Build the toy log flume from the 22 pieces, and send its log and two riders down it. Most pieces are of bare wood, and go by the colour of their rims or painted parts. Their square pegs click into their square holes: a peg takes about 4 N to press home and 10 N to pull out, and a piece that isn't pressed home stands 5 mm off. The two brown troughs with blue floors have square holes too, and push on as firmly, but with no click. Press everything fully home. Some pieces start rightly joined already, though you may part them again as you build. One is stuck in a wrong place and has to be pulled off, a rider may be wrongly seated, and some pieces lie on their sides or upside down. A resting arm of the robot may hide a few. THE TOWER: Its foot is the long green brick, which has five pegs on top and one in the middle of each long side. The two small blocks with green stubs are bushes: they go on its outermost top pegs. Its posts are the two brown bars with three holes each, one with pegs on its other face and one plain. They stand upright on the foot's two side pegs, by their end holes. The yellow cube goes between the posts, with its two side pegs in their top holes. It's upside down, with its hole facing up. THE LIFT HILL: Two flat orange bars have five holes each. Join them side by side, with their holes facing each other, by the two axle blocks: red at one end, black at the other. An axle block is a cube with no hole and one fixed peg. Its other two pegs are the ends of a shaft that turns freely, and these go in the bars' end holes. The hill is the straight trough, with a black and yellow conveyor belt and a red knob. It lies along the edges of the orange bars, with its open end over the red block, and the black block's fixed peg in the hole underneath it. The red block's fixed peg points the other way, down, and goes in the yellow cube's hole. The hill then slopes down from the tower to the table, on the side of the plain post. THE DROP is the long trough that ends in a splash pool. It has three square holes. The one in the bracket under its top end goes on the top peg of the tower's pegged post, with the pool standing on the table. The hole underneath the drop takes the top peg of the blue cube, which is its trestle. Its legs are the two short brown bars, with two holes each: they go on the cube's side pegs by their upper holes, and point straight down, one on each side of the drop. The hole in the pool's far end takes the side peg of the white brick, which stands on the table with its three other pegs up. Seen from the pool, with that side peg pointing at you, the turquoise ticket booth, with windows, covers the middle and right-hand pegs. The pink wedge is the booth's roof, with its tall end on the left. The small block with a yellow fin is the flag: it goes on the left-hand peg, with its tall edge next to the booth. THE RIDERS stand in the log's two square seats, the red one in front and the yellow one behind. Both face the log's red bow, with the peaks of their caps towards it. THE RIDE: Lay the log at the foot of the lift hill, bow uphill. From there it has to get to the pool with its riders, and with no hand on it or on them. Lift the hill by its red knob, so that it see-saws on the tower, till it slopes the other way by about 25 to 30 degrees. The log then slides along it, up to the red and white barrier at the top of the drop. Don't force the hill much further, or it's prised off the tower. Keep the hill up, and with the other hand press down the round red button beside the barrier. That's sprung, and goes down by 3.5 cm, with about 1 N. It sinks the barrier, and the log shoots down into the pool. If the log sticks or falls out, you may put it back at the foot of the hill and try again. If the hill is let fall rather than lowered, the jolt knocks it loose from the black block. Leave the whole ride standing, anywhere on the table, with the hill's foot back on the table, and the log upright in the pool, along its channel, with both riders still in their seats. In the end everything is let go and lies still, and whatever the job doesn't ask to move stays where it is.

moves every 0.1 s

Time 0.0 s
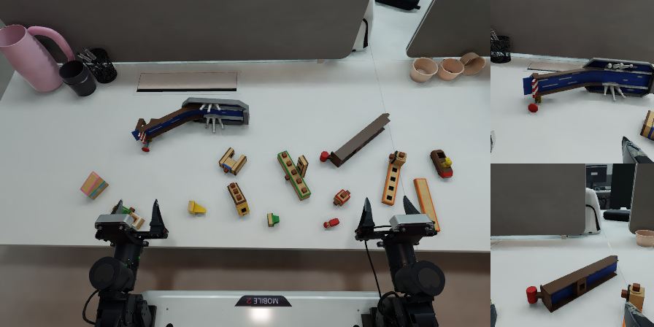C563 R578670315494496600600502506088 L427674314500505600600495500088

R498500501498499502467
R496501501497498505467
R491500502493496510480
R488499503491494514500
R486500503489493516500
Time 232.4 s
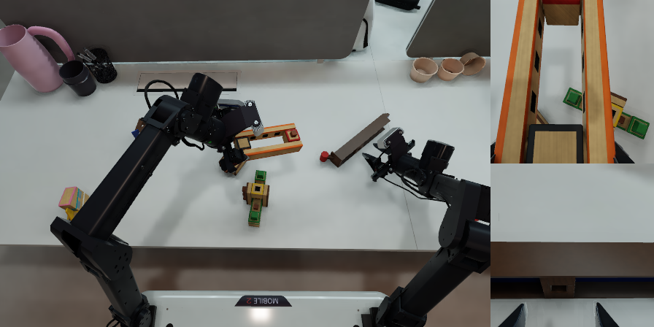C563 R587704366444545569577499564049 L493655344552583521525509404067

R500510495495501501500
R501510495495501501500
R500510494495501501500
R500510494495501501500
R500509494496500501500
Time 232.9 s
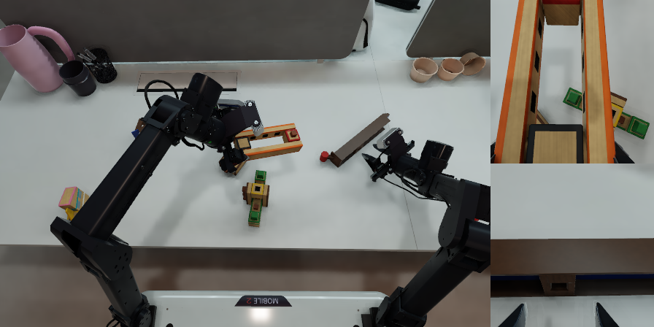C563 R587705366444547568578500563049 L493655344552583521525509404067

R500507496
R500504497
hold
hold
hold
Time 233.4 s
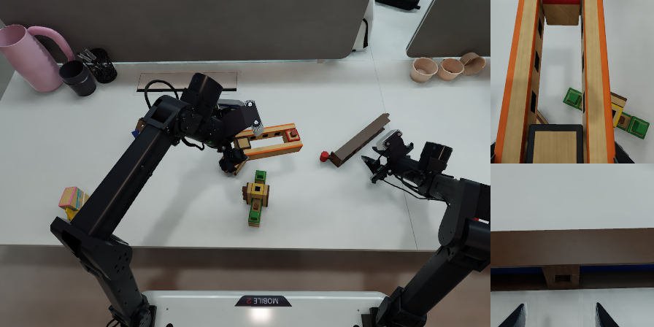C563 R587706365444548567578502563049 L493655344552583521525509404067

hold
R498500501
R497502503
R495504506
R494504509
R494503511
R495503511
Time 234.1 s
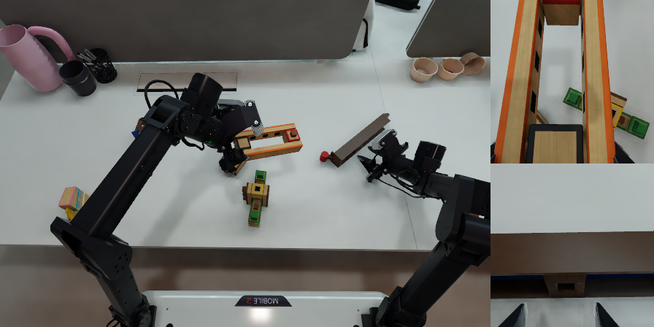C563 R584709367443548567577503564049 L493655344552583521525509404067

R495503511
R495503511
R497501509
R498501508
R498501508
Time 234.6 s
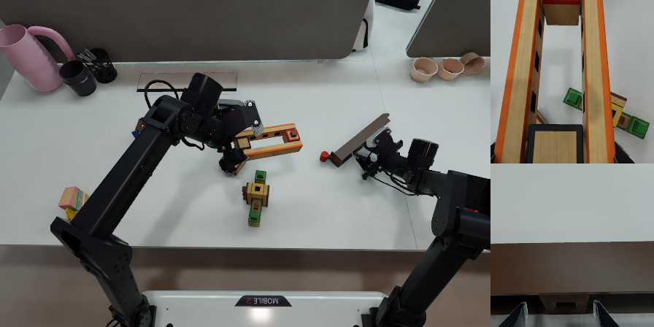C563 R582711370443548567577503564049 L493655344552583521525509404067

R497502508
R497502508
R498501508
R499500506
R500499504
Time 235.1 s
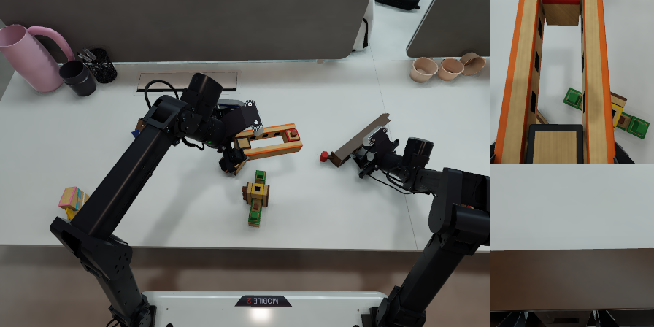C563 R581712371443548567577503564049 L493655344552583521525509404067

R501498503501501500460
R501498503501501500460
R501499503501501500464
R501499502501501500473
R501499502501500500473
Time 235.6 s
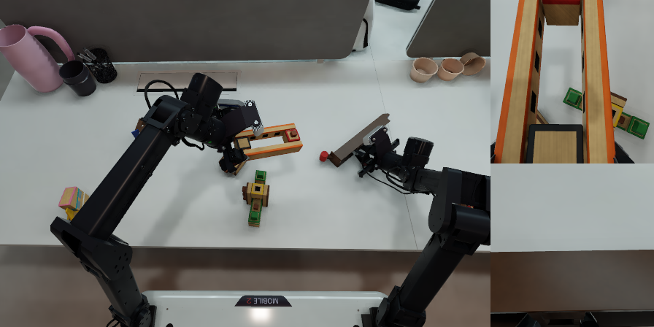C563 R581712372443547567577502563028 L493655344552583521525509404067

R500499501501500500473
hold
hold
hold
hold
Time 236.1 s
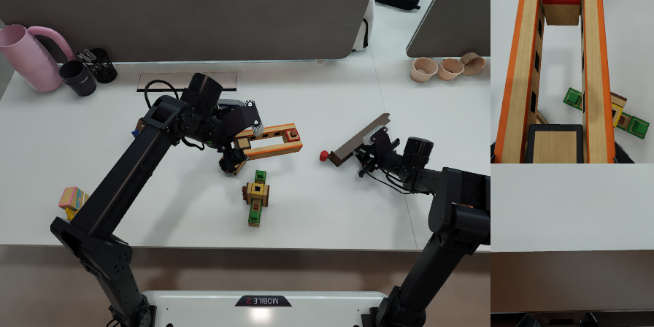C563 R581712372444547568578502563028 L493655344552583521525509404067

R500495500
R500490500
R499478500498500501490
R497466501497501501490
R491457501491502503490
R484456498485503505490
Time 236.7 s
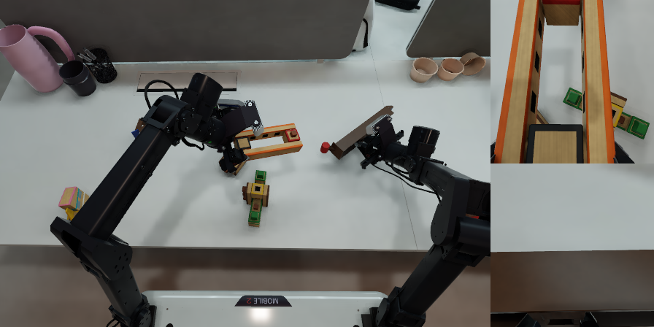C563 R579700373444550566578507562028 L493655344552583521525509404067

R479462492480503507490
R478468487478504507490
R478479482476505506490
R478485480476505505490
R479491478477505505490
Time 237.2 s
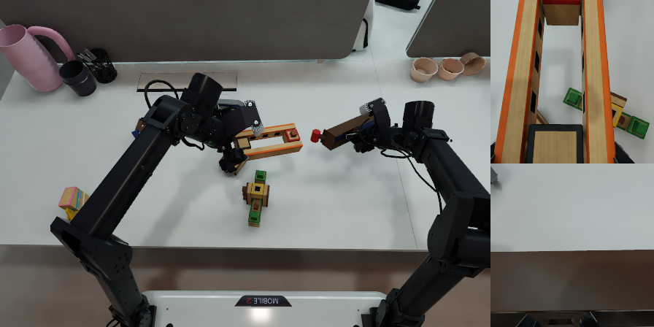C563 R569688368442565550580532551028 L493655344552583521525509404067

R480494477477505504490
R481494476477505503490
R480495475477505502490
R482498473477505500490
R482500472476505499490
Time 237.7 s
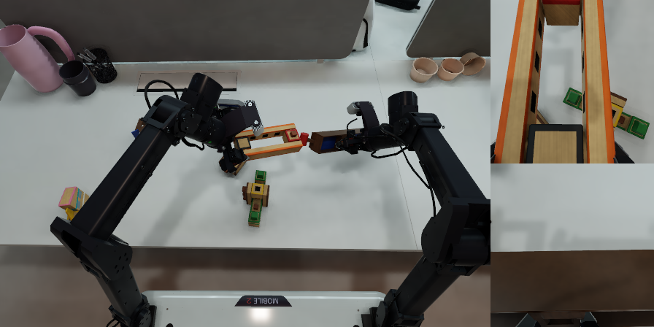C563 R560686357444577530582548532028 L493655344552583521525509404067

R484500470476505498490
R484500469477506498490
R486499467477506497490
R487499467477505496490
R489499465476505494490
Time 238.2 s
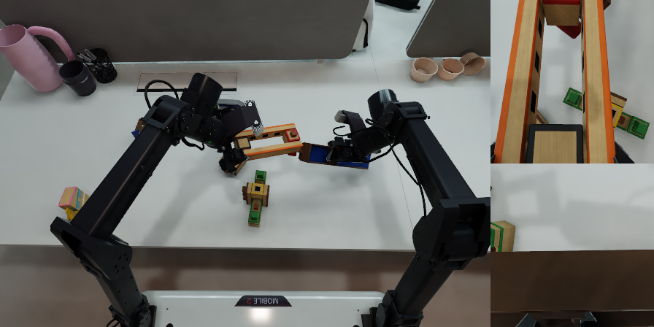C563 R552685345449586508586550509028 L493655344552583521525509404067

R490500463476505493490
R491501462477505492490
R492501462477505491490
R495504462478504490490
R496506462478504489490
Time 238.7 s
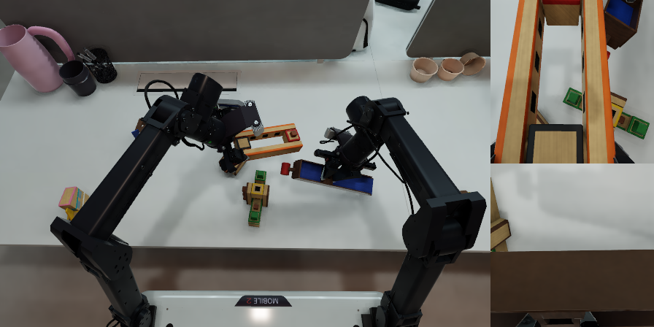C563 R548686330460590483592538490028 L493655344552583521525509404067

R498512464480504488490
R499516464480503488490
R502515471484502490490
R503512478489502492490
R503509483492501494490
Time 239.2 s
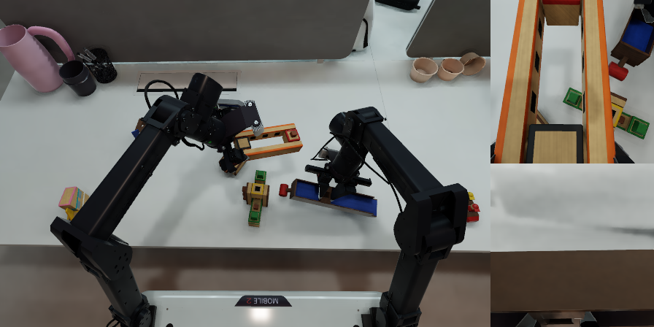C563 R547693319472590466595523481028 L493655344552583521525509404067

R502508485493501495490
R503508486493501496490
R503509486493501495490
R503509487494500495490
R503508488494500496490
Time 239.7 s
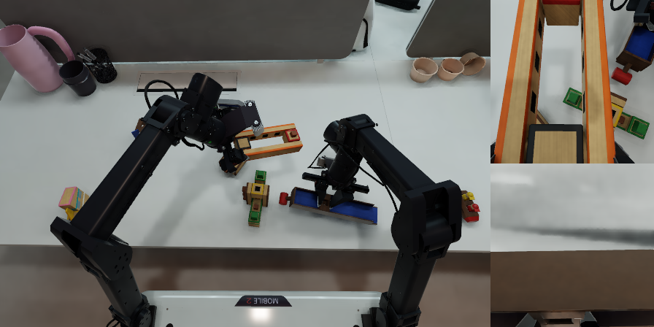C563 R547698316476589462596517479028 L493655344552583521525509404067

R503509489494500496490
R503510489495500496490
R503509491496500497490
R503508493496500498490
R503506493496500498490
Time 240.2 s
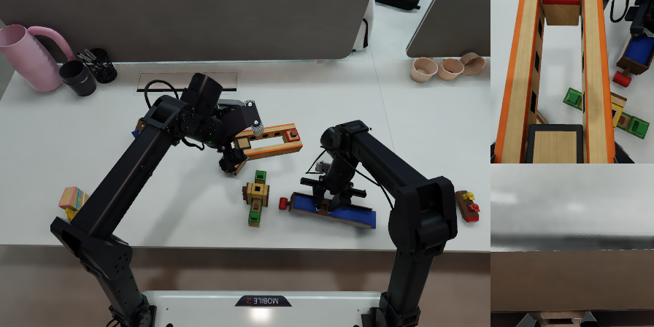C563 R547702314477589460597515478028 L493655344552583521525509404067

R504505493496500498490
R504505493497500498490
R504505493497500498490
R504503493497500498490
R503502494497500499490
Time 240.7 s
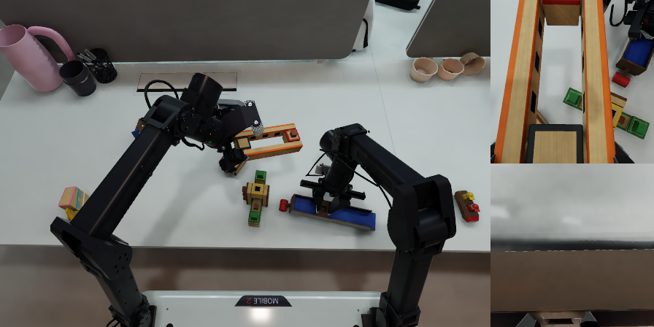C563 R547705314478589460597514478028 L493655344552583521525509404067

R502501494497500499490
R502501494497500500490
R502501495
R501500495
R501500495
R501500495
R501500495
R500500496
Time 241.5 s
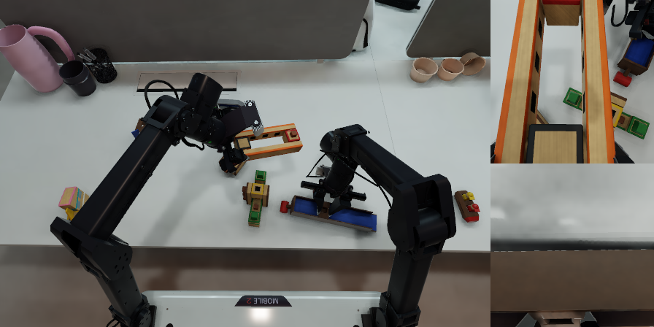C563 R548705313479588458597513478028 L493655344552583521525509404067

R500500497
hold
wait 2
R500500500500500500519
R500500500500500500519
R500500500500500500516
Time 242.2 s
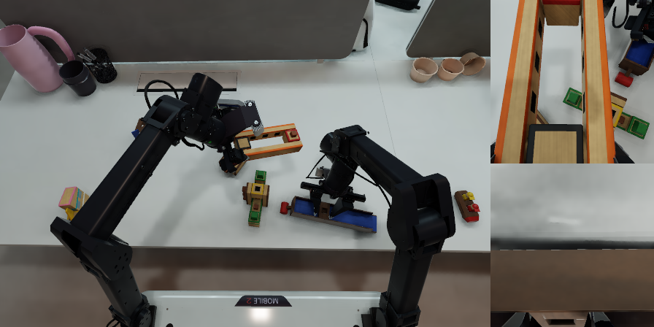C563 R547706312477587457596514477044 L493655344552583521525509404067

R502500501
R503495504
R504491506
R507482512501501500500
R510475516500503501500
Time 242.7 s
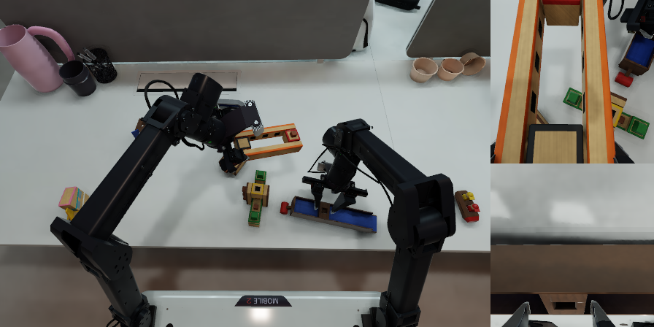C563 R548701316476588459596515476045 L493655344552583521525509404067

R514474521501507505500
R516477522501511509500
R518480524502513512500
R519481525504514513500
R520481524505514514500
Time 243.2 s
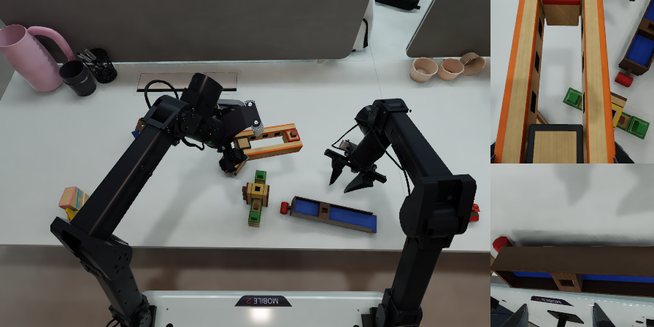C563 R556693327458585468588529461045 L493655344552583521525509404067

R521482523506514513500
R524482519506514513500
R526482515506515512500
R530483509505516512500
R531483504505516511500
